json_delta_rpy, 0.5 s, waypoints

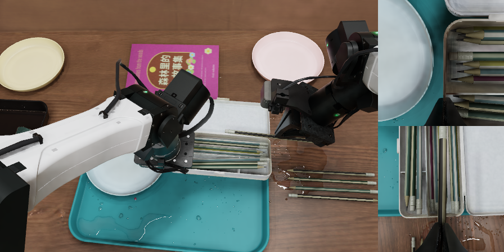R 339 -152 148, 0 50 -86, 100 -8 -5, 4. L 312 61 91, 23 1 -97, -6 -100 -3, 2. Camera 1 -14 729, 52 5 -85, 4 -100 -4

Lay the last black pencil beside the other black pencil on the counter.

{"right": {"position": {"x": 6.8, "y": -106.3, "z": -14.2}, "rotation": {"roll": -1.1, "pitch": -1.5, "yaw": 1.8}, "grip": 0.02}, "left": {"position": {"x": 0.1, "y": -0.1, "z": 0.0}, "rotation": {"roll": 0.1, "pitch": -0.1, "yaw": 0.0}, "grip": 0.00}}
